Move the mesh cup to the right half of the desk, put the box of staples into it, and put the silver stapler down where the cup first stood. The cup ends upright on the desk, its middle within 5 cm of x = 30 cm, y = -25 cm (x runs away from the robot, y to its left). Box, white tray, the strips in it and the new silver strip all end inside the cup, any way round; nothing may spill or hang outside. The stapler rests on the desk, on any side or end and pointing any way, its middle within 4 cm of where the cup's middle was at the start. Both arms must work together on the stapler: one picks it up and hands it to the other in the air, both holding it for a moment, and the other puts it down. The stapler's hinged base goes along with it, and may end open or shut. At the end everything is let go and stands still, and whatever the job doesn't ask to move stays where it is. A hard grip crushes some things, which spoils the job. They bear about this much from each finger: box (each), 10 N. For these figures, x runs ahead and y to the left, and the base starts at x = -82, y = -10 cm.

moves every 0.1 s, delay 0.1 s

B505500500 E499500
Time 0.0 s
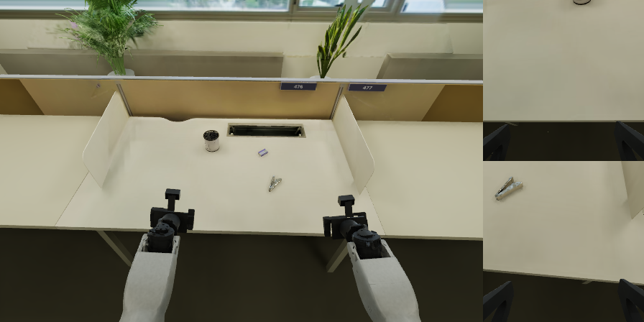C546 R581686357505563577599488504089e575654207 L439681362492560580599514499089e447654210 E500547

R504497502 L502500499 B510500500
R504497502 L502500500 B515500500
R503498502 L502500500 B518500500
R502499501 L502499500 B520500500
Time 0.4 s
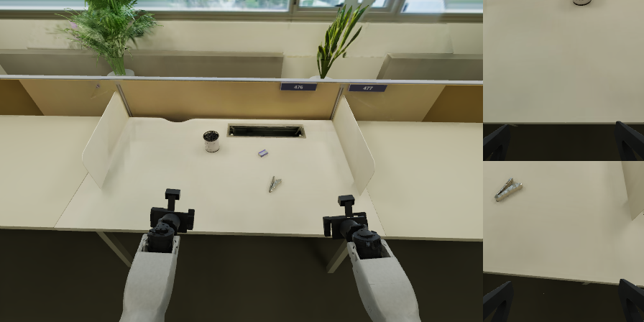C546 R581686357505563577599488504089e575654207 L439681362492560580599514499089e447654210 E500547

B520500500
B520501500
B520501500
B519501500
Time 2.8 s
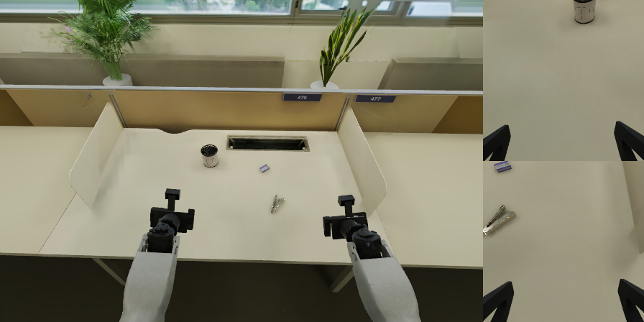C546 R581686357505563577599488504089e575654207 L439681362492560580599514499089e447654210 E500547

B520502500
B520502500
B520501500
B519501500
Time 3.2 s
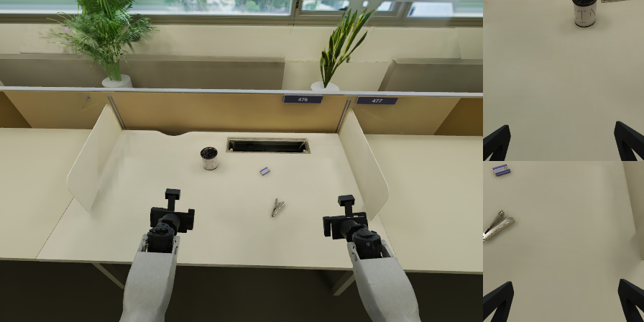C546 R581686357505563577599488504089e575654207 L439681362492560580599514499089e447654210 E500547

B519501500
B519501500
B520501500
B520501500
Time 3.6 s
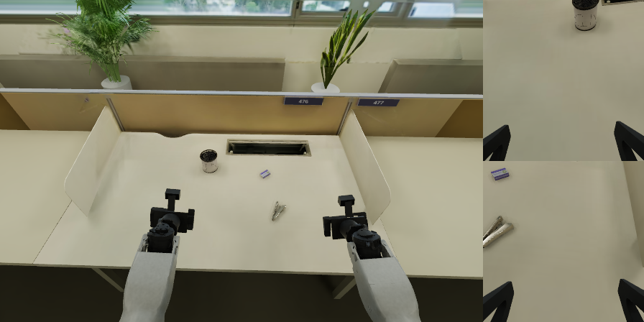C546 R581686357505563577599488504089e575654207 L439681362492560580599514499089e447654210 E500547

B520502500
B520502500
B519502500
B519501500
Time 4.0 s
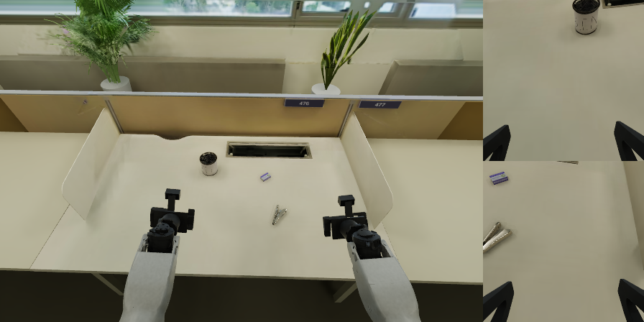C546 R581686357505563577599488504089e575654207 L439681362492560580599514499089e447654210 E500547

B519501500
B520501500
B520501500
B520501500
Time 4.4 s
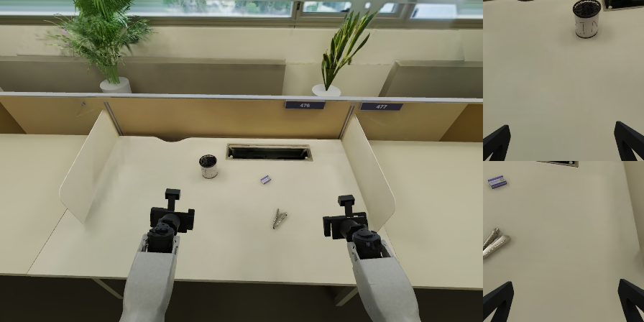C546 R581686357505563577599488504089e575654207 L439681362492560580599514499089e447654210 E500547

B520502500
B519502500
B519502500
B519502500
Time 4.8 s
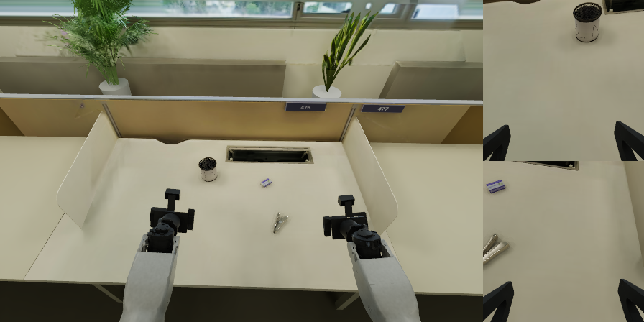C546 R581686357505563577599488504089e575654207 L439681362492560580599514499089e447654210 E500547

B520501500
B520501500
B520501500
B520501500
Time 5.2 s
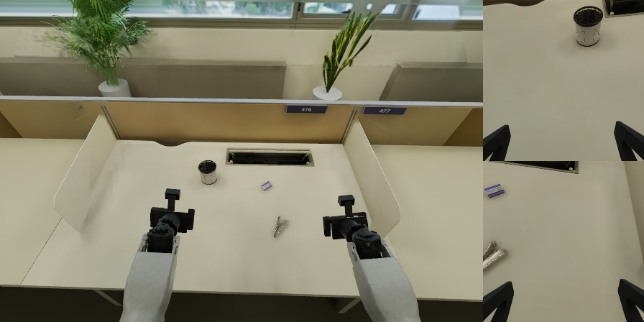C546 R581686357505563577599488504089e575654207 L439681362492560580599514499089e447654210 E500547

B519501500
B519501500
B519502500
B519502500
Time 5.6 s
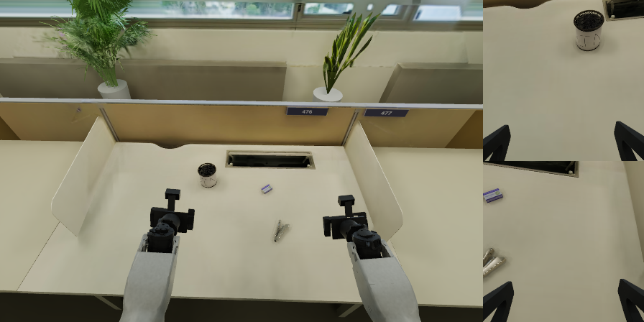C546 R581686357505563577599488504089e575654207 L439681362492560580599514499089e447654210 E500547

B520502500
B520501500
B520501500
B520501500
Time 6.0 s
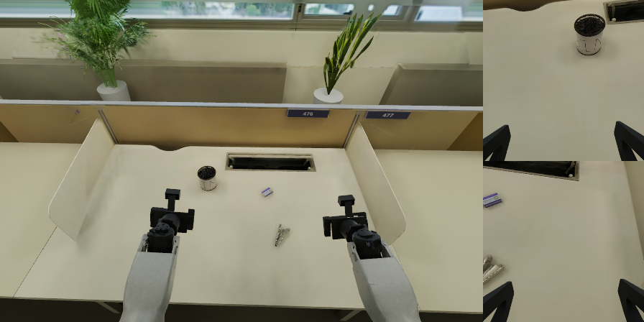C546 R581686357505563577599488504089e575654207 L439681362492560580599514499089e447654210 E500547

B520501500
B519501500
B519502500
B519502500
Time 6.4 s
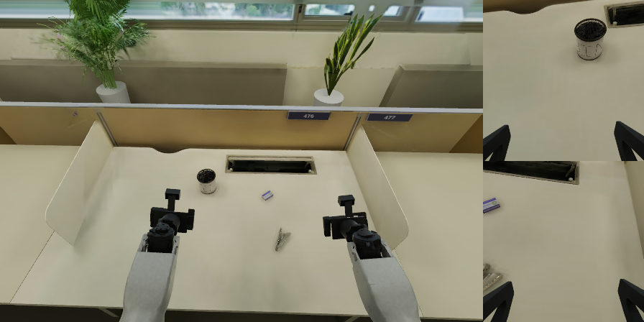C546 R581686357505563577599488504089e575654207 L439681362492560580599514499089e447654210 E500547

B519502500
B520501500
B520501500
B520501500
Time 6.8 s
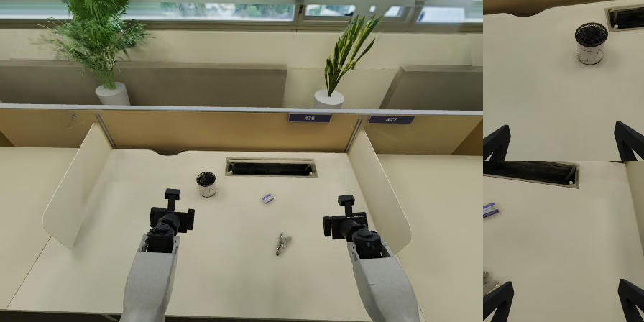C546 R581686357505563577599488504089e575654207 L439681362492560580599514499089e447654210 E500547

B520501500
B520501500
B519502500
B519502500
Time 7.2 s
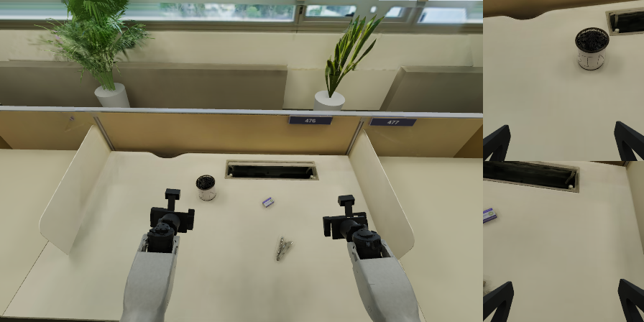C546 R581686357505563577599488504089e575654207 L439681362492560580599514499089e447654210 E500547

B519502500
B519501500
B520501500
B520501500
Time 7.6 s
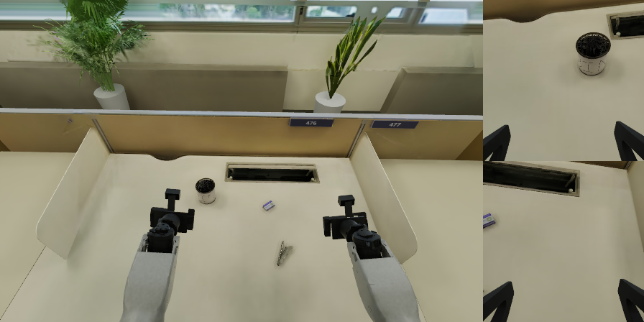C546 R581686357505563577599488504089e575654207 L439681362492560580599514499089e447654210 E500547

B520501500
B520501500
B519501500
B519502500
